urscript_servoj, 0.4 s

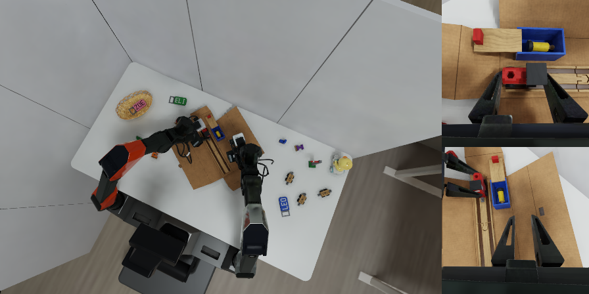R joints 24 116 -84 7 15 -14, 456 -94 117, 57 53 -63, 69 -72 2, 22. L joints -29 126 -83 1 -7 5, 460 57 34, 54 -46 -70, -61 -79 5, 52. Camera 224 -130 1103, 19 8 -98, 41 -91 0
servoj([0.4106, 2.0238, -1.4695, 0.1140, 0.2563, -0.2512]) # right
rq_move(195) # right
servoj([-0.4981, 2.2026, -1.4551, 0.0193, -0.1209, 0.0908]) # left
rq_move(110) # left

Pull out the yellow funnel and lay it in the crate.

servoj([0.4108, 2.0190, -1.4676, 0.1071, 0.2561, -0.2512]) # right
servoj([-0.4980, 2.2024, -1.4528, 0.0157, -0.1209, 0.0908]) # left
rq_move(139) # left
